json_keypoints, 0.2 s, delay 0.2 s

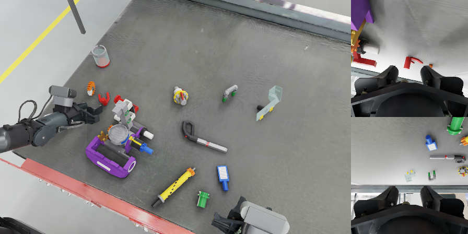R 281 -326 179, 83 -3 -56, 4 100 0, 37. L 443 220 53, 79 -10 -60, -3 98 -20, 40. Camera 131 -195 760, 46 17 -87, 35 -94 0
{"right": {"points": [182.1, -322.5, 246.8, 280.2, -354.4, 179.2, 282.2, -297.7, 179.3]}, "left": {"points": [347.8, 232.1, 124.9, 442.3, 249.1, 46.9, 443.9, 190.5, 59.1]}}

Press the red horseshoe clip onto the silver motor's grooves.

{"right": {"points": [182.1, -322.3, 246.8, 280.2, -354.1, 179.2, 282.2, -297.7, 179.2]}, "left": {"points": [354.2, 231.1, 115.2, 457.5, 247.7, 48.9, 452.9, 187.1, 54.7]}}
